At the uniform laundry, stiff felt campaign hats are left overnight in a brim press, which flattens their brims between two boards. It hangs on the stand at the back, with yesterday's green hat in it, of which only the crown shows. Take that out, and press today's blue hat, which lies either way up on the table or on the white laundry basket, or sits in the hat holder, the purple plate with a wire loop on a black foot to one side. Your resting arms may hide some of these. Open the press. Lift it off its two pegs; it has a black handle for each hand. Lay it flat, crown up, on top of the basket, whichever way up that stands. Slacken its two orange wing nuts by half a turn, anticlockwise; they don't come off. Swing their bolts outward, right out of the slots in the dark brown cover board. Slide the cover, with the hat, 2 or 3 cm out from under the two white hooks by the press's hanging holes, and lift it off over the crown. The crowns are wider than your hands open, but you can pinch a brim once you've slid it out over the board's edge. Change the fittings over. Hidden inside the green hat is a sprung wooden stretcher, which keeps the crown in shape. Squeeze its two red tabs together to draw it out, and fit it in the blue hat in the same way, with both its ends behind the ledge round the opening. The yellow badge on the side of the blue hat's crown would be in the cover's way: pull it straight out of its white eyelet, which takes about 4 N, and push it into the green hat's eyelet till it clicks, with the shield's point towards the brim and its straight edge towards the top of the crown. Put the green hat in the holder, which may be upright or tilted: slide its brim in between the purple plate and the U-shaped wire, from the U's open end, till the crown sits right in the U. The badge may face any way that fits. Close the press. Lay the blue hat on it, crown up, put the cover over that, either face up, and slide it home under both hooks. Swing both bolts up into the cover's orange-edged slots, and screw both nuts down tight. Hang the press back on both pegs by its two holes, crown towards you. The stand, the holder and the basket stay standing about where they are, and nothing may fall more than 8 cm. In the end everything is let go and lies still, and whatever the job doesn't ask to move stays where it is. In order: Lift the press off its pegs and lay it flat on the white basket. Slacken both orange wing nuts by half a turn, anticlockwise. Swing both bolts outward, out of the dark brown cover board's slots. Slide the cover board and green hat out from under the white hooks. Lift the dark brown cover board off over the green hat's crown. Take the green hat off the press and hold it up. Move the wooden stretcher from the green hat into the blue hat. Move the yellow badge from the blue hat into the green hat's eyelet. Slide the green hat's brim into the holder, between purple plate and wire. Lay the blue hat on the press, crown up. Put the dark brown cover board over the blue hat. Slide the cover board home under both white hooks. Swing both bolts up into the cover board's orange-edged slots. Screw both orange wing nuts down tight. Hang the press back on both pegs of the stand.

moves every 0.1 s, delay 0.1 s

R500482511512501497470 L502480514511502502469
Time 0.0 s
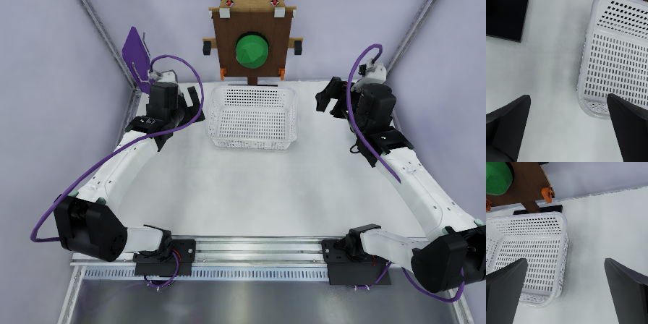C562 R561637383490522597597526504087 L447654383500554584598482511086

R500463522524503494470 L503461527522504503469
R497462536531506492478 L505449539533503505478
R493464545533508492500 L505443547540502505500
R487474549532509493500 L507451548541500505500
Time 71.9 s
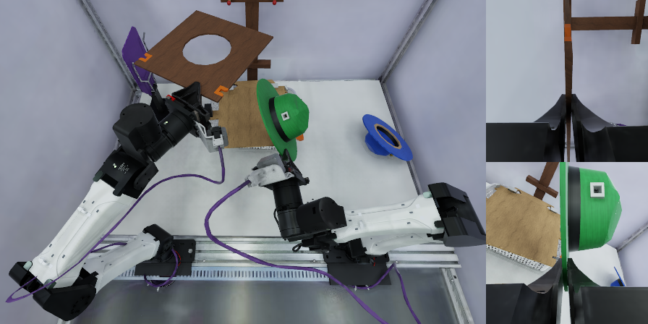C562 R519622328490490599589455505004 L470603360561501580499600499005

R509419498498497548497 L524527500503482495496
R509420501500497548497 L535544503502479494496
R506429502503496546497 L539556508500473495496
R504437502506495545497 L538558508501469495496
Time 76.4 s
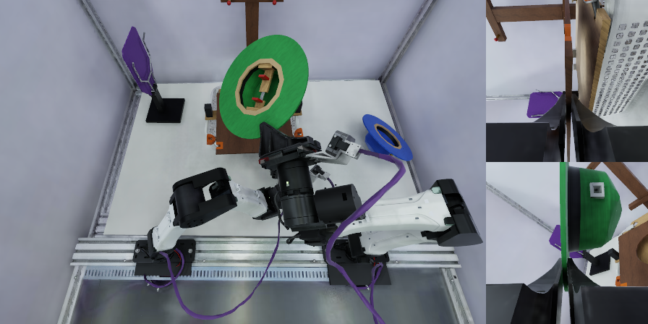C562 R507596328491479597560577522004 L519671358507501600498600499005

L502517497
L502514498500500498496
L501508499
L501506499
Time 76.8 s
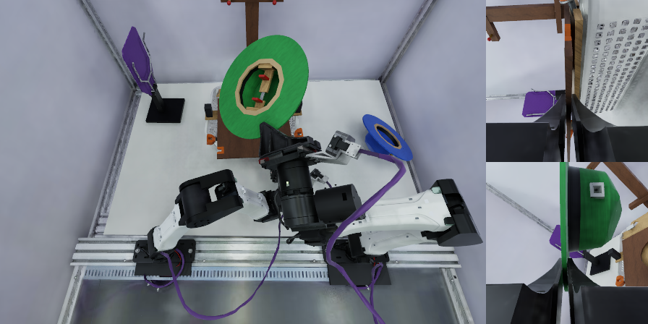C562 R507597328491479597559577522004 L520675357507502600498600498005

L501505499
L501504499
L501504499
L501504499
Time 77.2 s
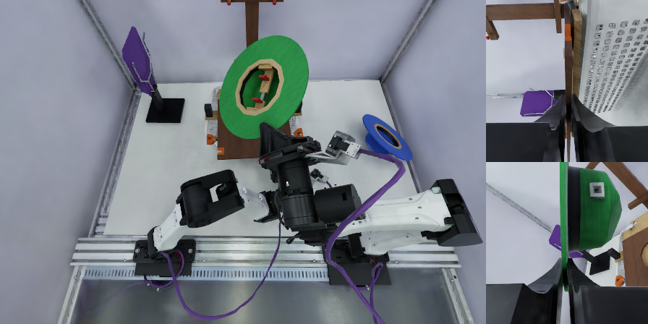C562 R508597328491479597560577522004 L520676357507502600499600498005

L501504499
L501503499
L501503499
L501503499
L501503499
L500503499
L500503499
L500503499
L500503499
L500503499
L500503499
L500503499
L500503499
L500503500
L500502499499500501536
L500502500499500501536
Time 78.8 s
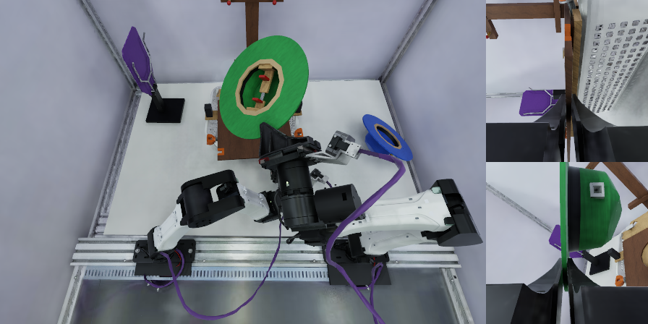C562 R508597328491479597560577522004 L520676357506502600499600498007

L500501500499500500530
L498495503501499496500
L497491504502499494500
L498490504502499494500
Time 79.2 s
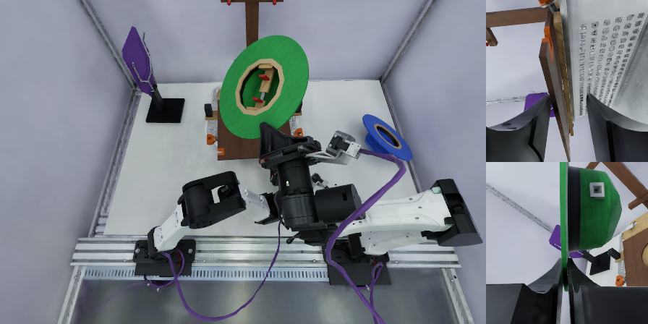C562 R508597328491479597559577522004 L520679356507505600493600496040

L498491503502499494500
R498501499500500499497 L498492502501499495500
R495501499501499498497 L497493502501498496500
R503494501505495496497 L495496489
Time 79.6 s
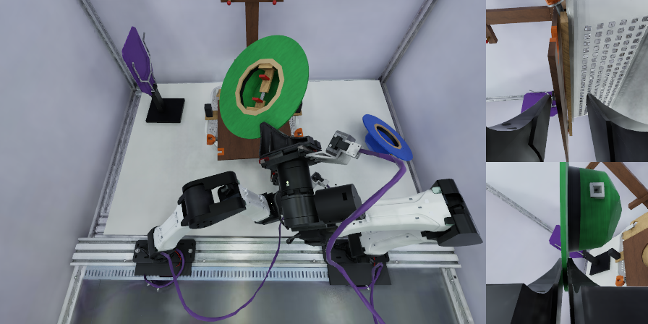C562 R508596328491479597559578522004 L521678356507503600497600497040

R511487503509491495497 L494497477
R526484508517484496497 L493493460497503498500
R537487512524478499497 L494485447495509498500
R526508515530474497497 L487463453489520494500
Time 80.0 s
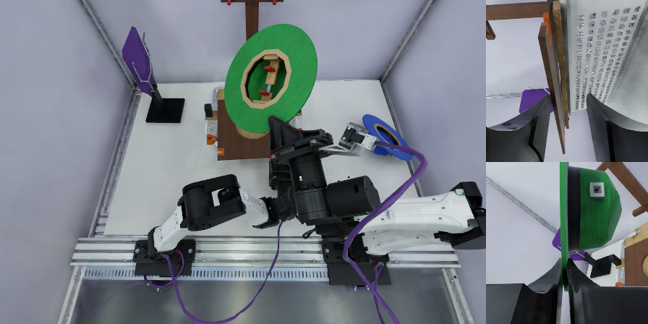C562 R515592330486472595559574531004 L519680350509505600496600496040

R505526513532470494497 L480446466484528490500
R478549511529467487497 L468442480479532490500
R464561508526465482497 L464447485476535490500
R463569502518462479497 L466459487476534493500
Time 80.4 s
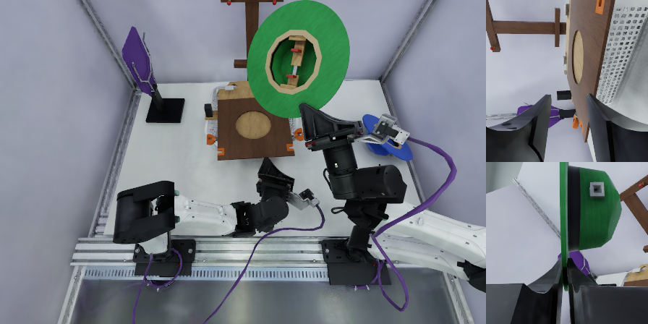C562 R528595339476449583557562554004 L513663339531511594506599486040

R470567495514461480497 L469472486477532497500
R479570488506461478497 L478480486479527499500
R487568482501461476497 L485482487481523499500
R494557478498467478497 L493481490486517499500
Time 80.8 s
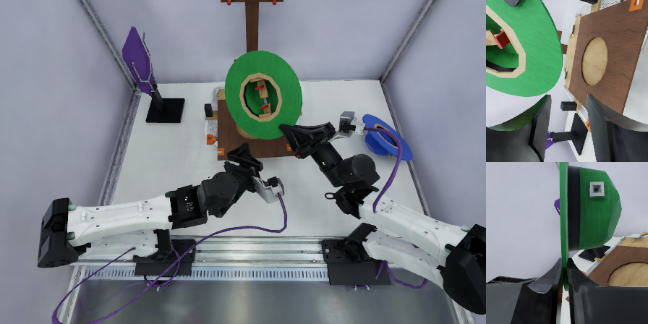C562 R520627348437462567552543574004 L498641338559518579518592465040

R498548477496473480497 L496478493490512497500
R500535480497482486497 L499487494494508498500
R502524486498489490497 L501493496496504499500
R503512491501495495497 L502496497498502500500
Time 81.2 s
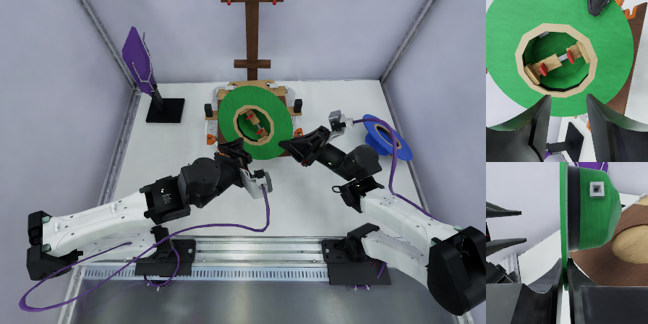C562 R520641345416480551540540582004 L496635337567522571518588456040

R504505496503499498497 L502495498
R503499498505501500497 L502493499
R504496499506502501497 L502493499
R504495501506503501497 L502493499
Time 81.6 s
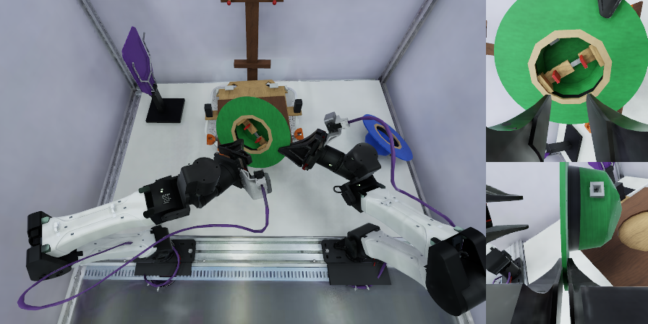C562 R520644343413485546537542583004 L496635337567523571517588455040

R505495501506504501497 L502493499
R504495501506504501497 L502493499
R504495502505504502497 L502496499
R503495503504503502497
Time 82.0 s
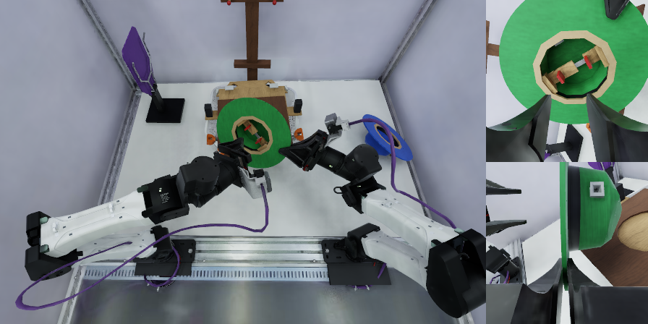C562 R520644342413484546538539584004 L496633337567522570518588455040

R502496503502502501497 L501502499
R501498502 L501502500
hold
hold
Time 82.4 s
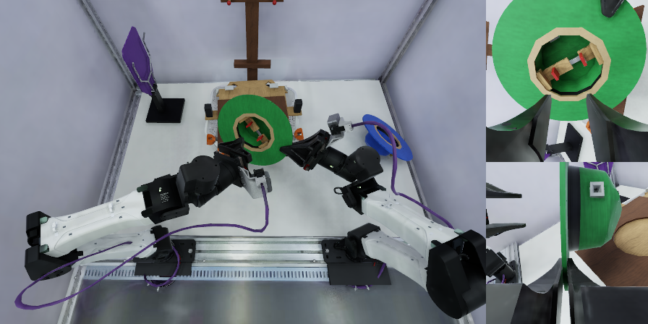C562 R521643343414481548539537584004 L496634336567523570517587455040

hold
hold
hold
R506489509510505499497 L511484506503504488534
R513478517521510498497 L522468513505507475534
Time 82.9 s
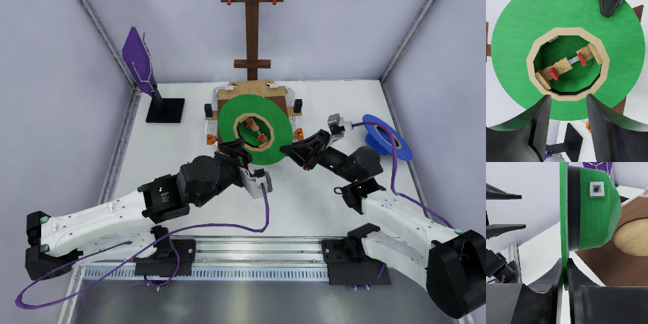C562 R521643343414481548539537584004 L496634336568523570517587455044

R520470525527514497497 L529465527507508469525
R523465529530515496497 L532471537509508469500
R519467526525513497497 L528483538509509473500
R515469521520510498497 L522488535509509475500
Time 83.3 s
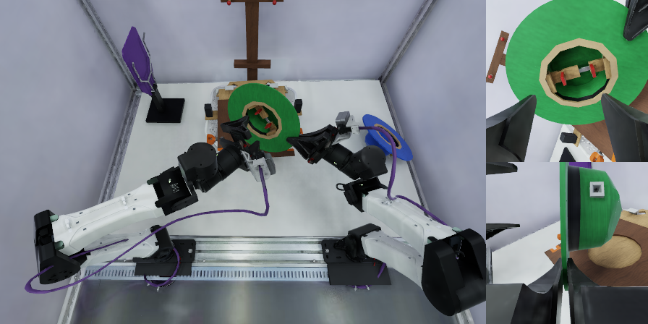C562 R527639350420475554551519584004 L503626346573503568536583458073

R507476511514505499497 L514491525507507480500
R503483506508502500497 L508493518505505484500
R500487503505501500497 L504494508504504489500
R499489503504500500497 L501498502503502493500
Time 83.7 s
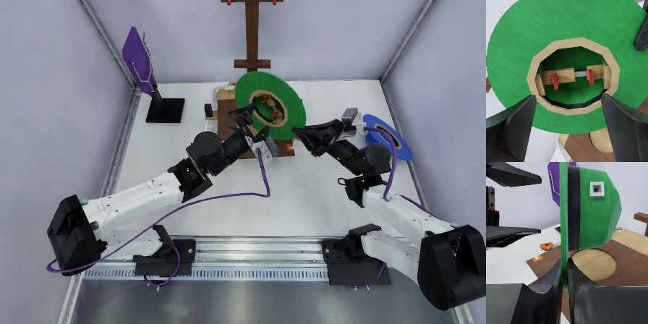C562 R529635353423470556556509582004 L508626356575489565547578459073

R499489503503500500497 L499502499502501497500
R499489503 L498505499
R499491502 L498508499
R500496501 L498509499
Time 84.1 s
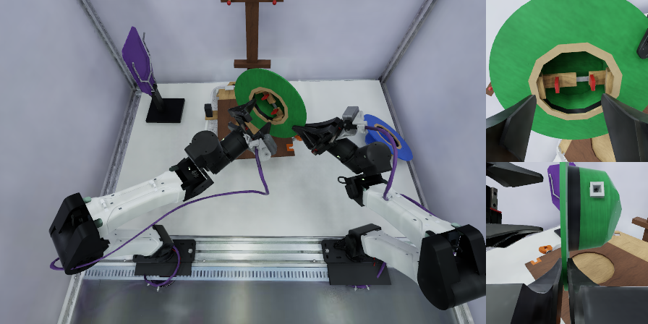C562 R529632353423469555556507582004 L508623356575484564550577460073

L498509499
L499505500
hold
L499498501
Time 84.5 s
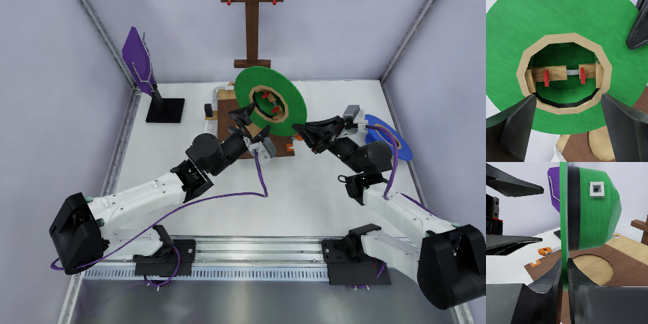C562 R529632354423468555556506582004 L508626356576485563549577460073

hold
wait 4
L504498506499500497500
L507497512498499495500
L511497517498499495500
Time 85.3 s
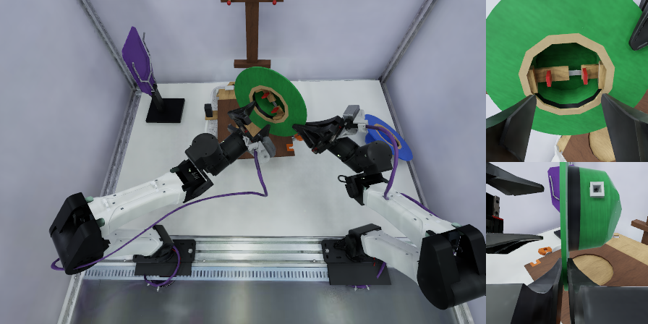C562 R529632354423468555556506583004 L508626357575484564550577460073

L512494518498499494500
L511485516500500494500
L509481513502500494500
L509481511502500495500
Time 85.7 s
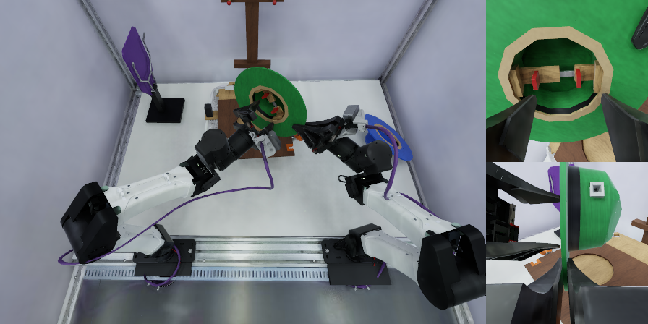C562 R529632354423469555556506583004 L511630362574486565551575457073

L509484510502500496500
L509486510502500496500
L508487510502500497500
L506486508502500497500
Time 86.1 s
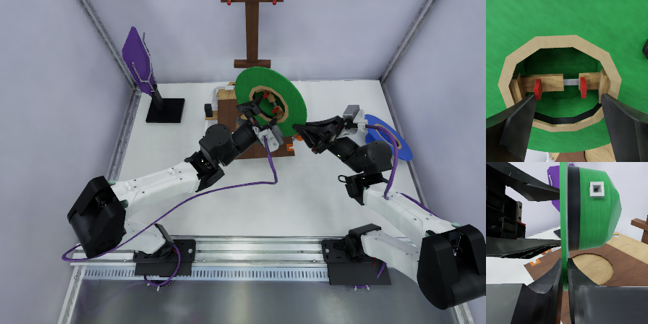C562 R530632354423469556557507582004 L513629365574485565552574458073

R498499498 L503486506502500497500
R497499498 L501486504502500497500
R497500498 L501486503501500497500
R497500498 L501487503501499497500
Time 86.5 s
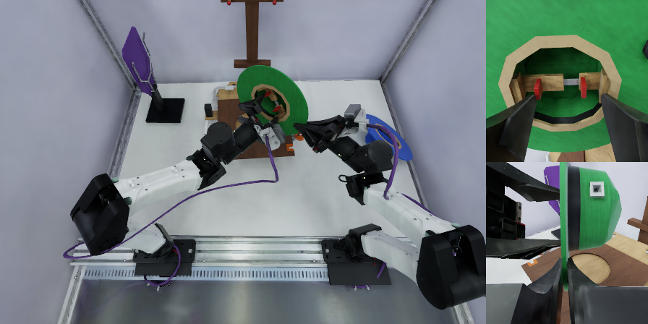C562 R531632355424469557558507581004 L514629366575485565551575458073

R497500498 L501487503501499497500
R497500498 L501488503501499497500
R498501498 L500493502
L500498501
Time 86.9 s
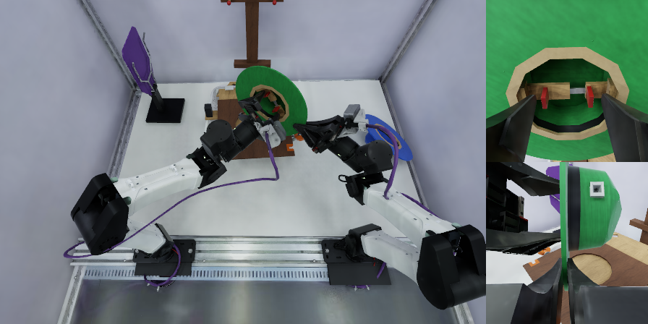C562 R530632354423469555556506582004 L515626366575483564553574458073

R502500502
R502500502
R502500502
R502500501
R502500501
R502500501
R502500501
R502500501
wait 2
L500501500500500500460
L500501500500500500460
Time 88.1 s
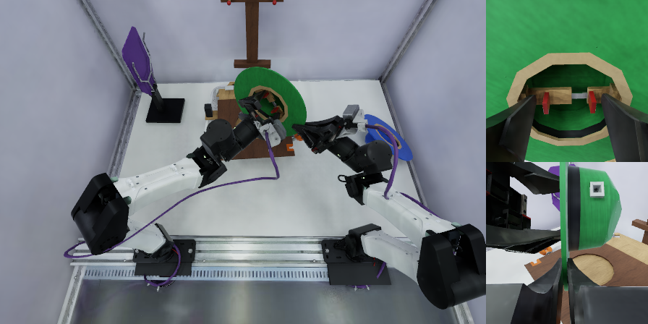C562 R529632354422469555556506583004 L515626367574482565554573459068

L500501500500500501460
L500501499500500500462
L500500499500500500464
L500500499500500500464
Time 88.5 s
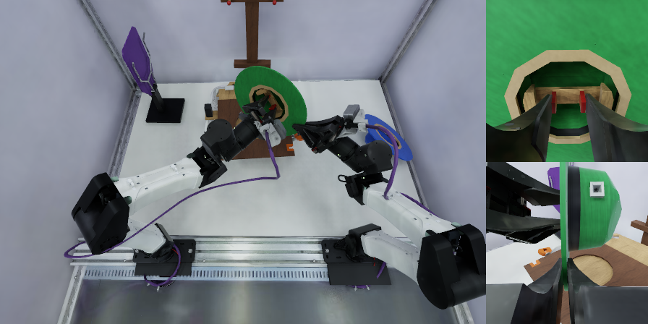C562 R529632354423468555556506582004 L515626367574482565554573458036

L500500499500500500464
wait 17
L500499500503500498490
L501497500505500496490
L499497499507497495490
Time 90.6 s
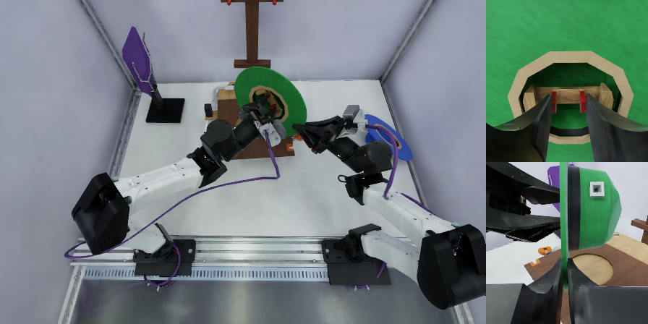C562 R529632354423469555556506582004 L515625367574481565555573459036

L499498499508494495490
L498501499508491496490
L499502498508491497490
L499502499506493498490
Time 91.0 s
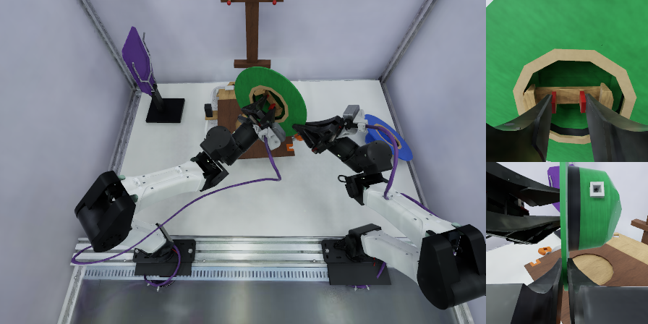C562 R529632354423469555556506582004 L514625366570473567560572466036

L498503501505495500490
L497501503503497501490
L498500503502498502490
L496500500
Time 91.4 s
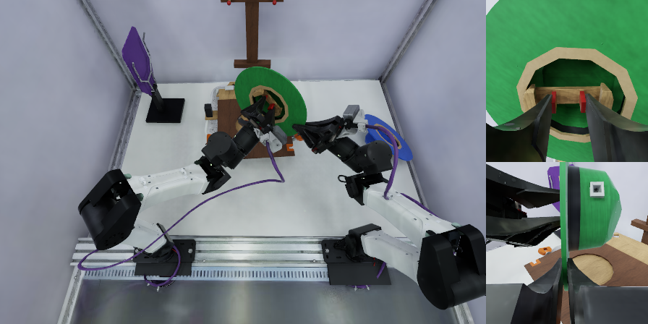C562 R529632354423469555556506582004 L513625366566470568563572471036

L494499497
L491499490
L488498485
L487497481
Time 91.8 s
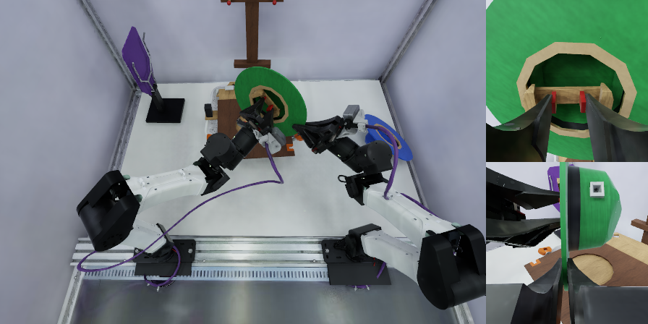C562 R529632354423469555556506582004 L512626365566470569563572471036

L488498481
L492500484
L496503487
L499504493
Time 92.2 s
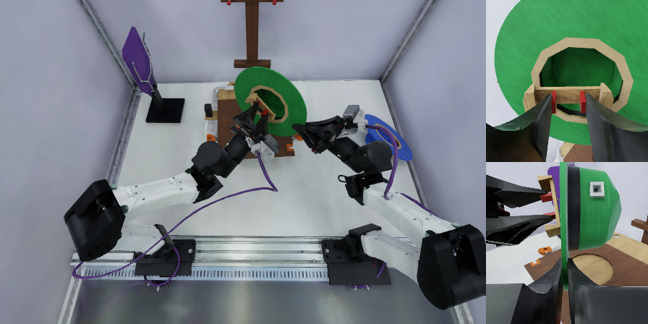C562 R529632354423469555556506582004 L508624359565468569564572472036

L500504496
L501504498
L502503498
L502503498
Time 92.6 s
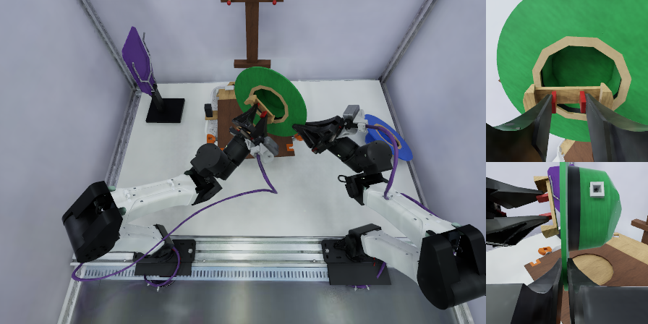C562 R529632354423469555556506582004 L507624358565468569564572473036

L502503498
L502503498
L501503499
L500502499
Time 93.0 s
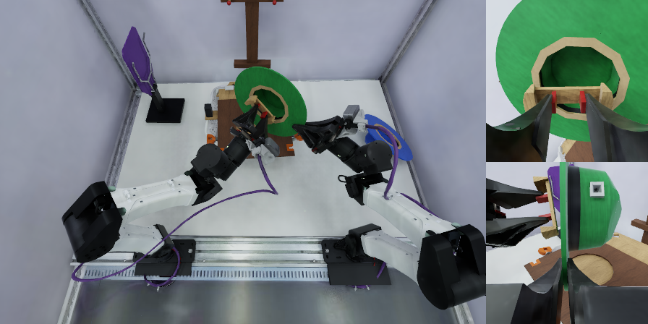C562 R529632354423469555556506582004 L508624358565469569563573473036

hold
hold
hold
hold
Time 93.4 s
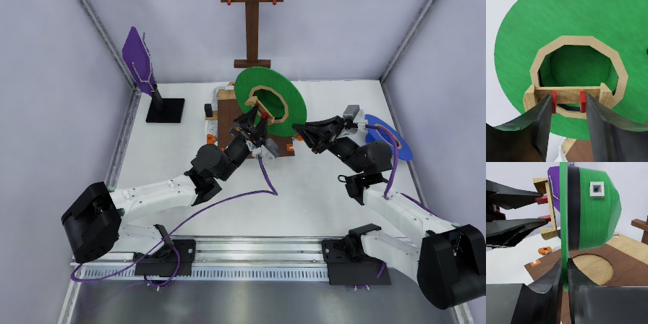C562 R529632354423469555556506582004 L508625358566470569562574473036

R499513505485501500497 L494501489
R498526510470501499497 L487501479500501501490
R496529514458500496497 L488496467504505502490
R493522517453499495497 L493487463507508503490
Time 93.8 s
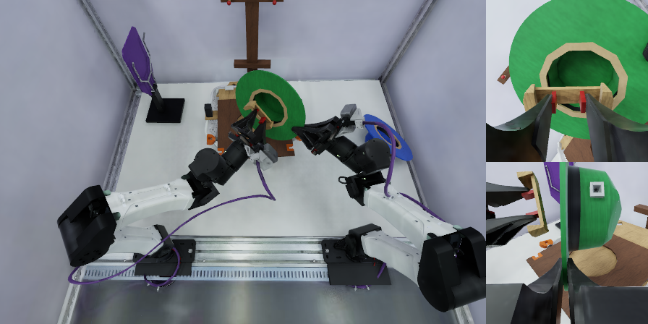C562 R529637355423478560557518580004 L506626354567471568561574472036

R489510520452495493497 L501486470508509503490
R487509521451492492497 L507493478507509504490
R484513523448488491497 L509501489504506504490
R482514521446484492497 L508506495501504504490
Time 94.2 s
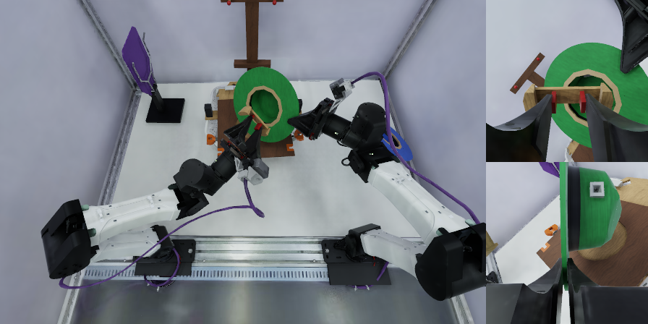C562 R526637364421507561557545569004 L504620345571466562560576474036

R482509521444483495497 L506505497500503503490
R483504521444484498497 L505503498
R485502518444489501497 L504502498
R488501514444493503497 L504501498
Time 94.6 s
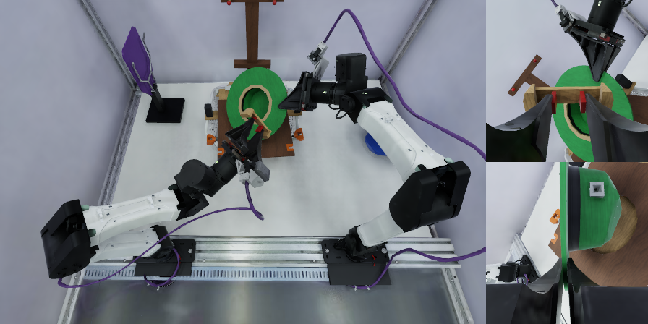C562 R521638378417538541555570546004 L504621344573467561557577473036

R495499507451501503497 L503500499
R500494504459506504497 L502500499
R502504496473505504497
R501513495485503504497
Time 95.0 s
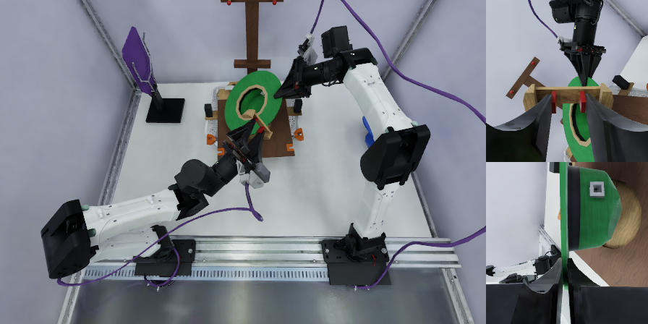C562 R519640387418552526556582513004 L505622344574468559556578472036

R499519493492500504497
R499520493495498504497
R498507493499498504497
R499506493
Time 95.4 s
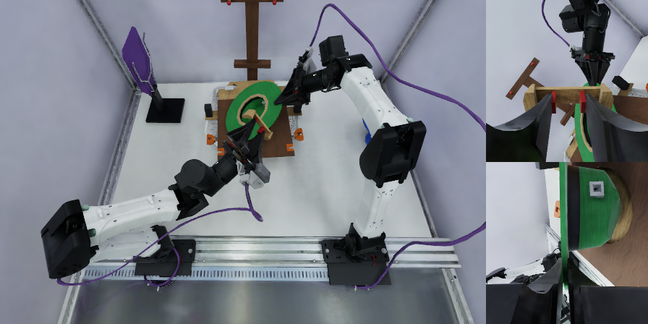C562 R519647386418553521555584501004 L505622343574468559556578472036

R500505493
R501504495
R501503496
R500503495
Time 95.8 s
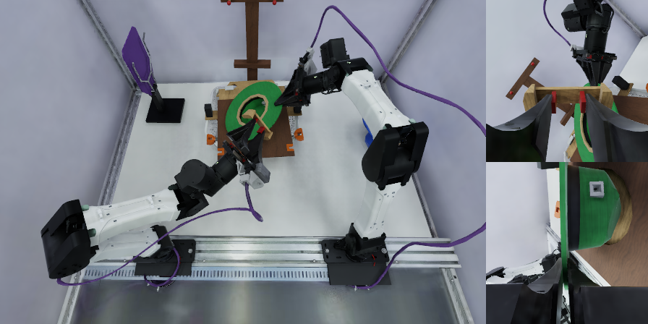C562 R520648386417551523553585503004 L505622343574468559556578472036

R500503495
R500503495
R501503496
R500503496
R500503496
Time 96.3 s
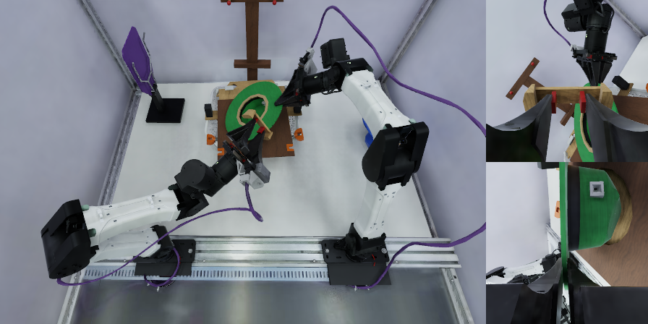C562 R520648386417551523553585503004 L505622343574468559556578472036

R500503496
R500503496
R500503496
R500503496
R500503496
R500502496
R500502497497500499497
R500502497
R500502498
R500502498498500500537
R500502498498500500537
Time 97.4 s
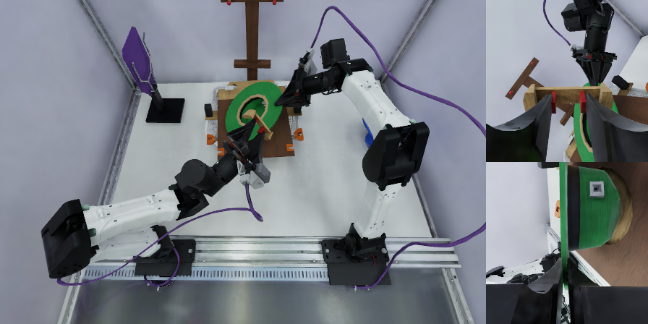C562 R520648385417551522553585503006 L505622344574468559556578472036

R500500500499500500531
R498492508505500502500
R497490510508499502500
R497490511508499502500
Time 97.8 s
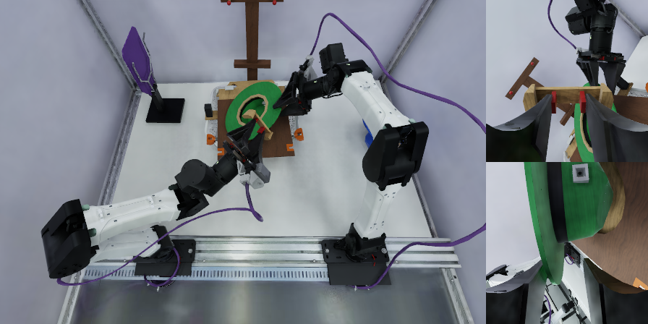C562 R521651382418555518555584495040 L505622344574468559556578472036

R497490510507499502500
R498492508506499502500
R498497503503499501500
R510496494500498500500
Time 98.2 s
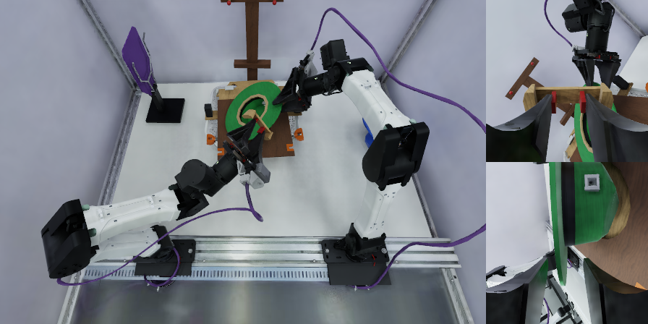C562 R520648384418553521554584500040 L505622344574468559556578472036

R521492487498497500500
R542489484499497495500
R557485483501498490500
R568505490507498475500
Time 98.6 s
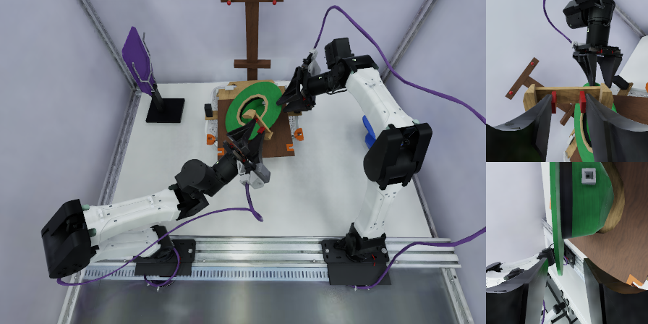C562 R526646383419554521556583504040 L505622344574468559556578472036

R570531494510498461500
R566554494509498451500
R564562493508499447500
R564559490509500446500
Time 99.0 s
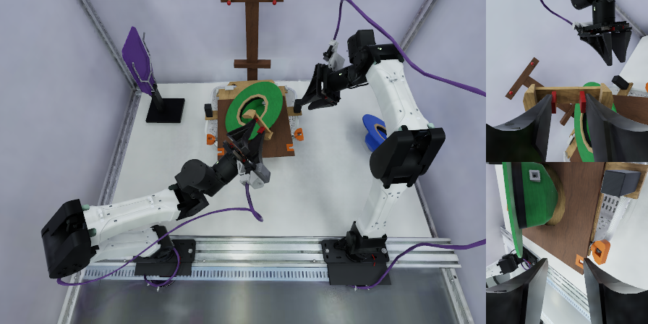C562 R545652385439573529579560513040 L505622344574468559556578472036

R562550487511501445500
R560534486516500445500
R560523488519500445500
R562517485519500445500
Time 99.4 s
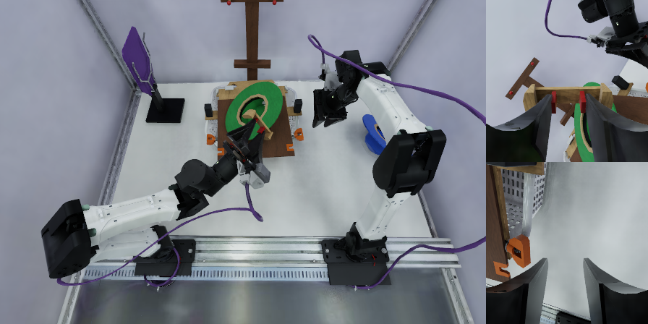C562 R560670379480593532597515518040 L505622343574468559556578472036

R563513483519501445500
R565506479516500445500
R565499476513499444500
R565486478509499445500
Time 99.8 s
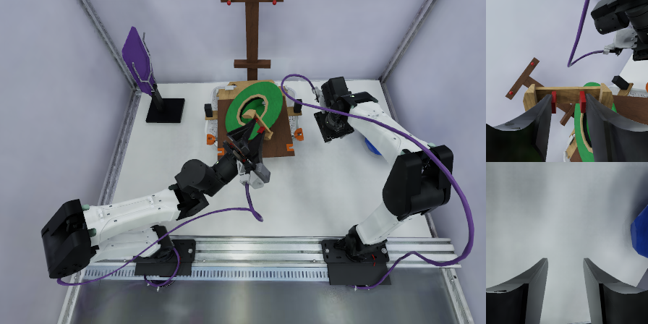C562 R574679371522587543591466523040 L505622343574468559556578472036

R565477478505500446500
R559470484501503453500
R554467487498505459500
R541470491498505469500
